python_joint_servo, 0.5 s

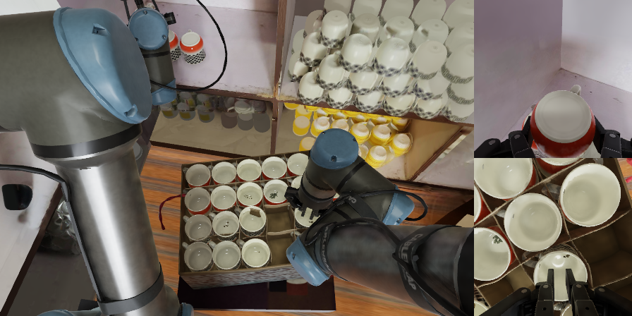R joints -42 -110 -138 -23 95 63, 345 -96 -68, -5 1 -100, -27 -96 1, 17. L joints -79 -129 -102 12 103 -10, 784 378 119, 73 37 -58, 44 -90 -1, 68. Camera 74 -1 756, 44 11 -89, 12 -99 -6
right.servo_j([-0.736, -1.928, -2.405, -0.407, 1.650, 1.102])
right.gripper.move(0.017)
left.servo_j([-1.387, -2.243, -1.772, 0.214, 1.806, -0.166])
left.gripper.move(0.068)

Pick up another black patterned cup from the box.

right.servo_j([-0.735, -2.009, -2.408, -0.329, 1.653, 1.105])
right.gripper.move(0.059)
left.servo_j([-1.383, -2.289, -1.747, 0.233, 1.803, -0.163])
left.gripper.move(0.028)
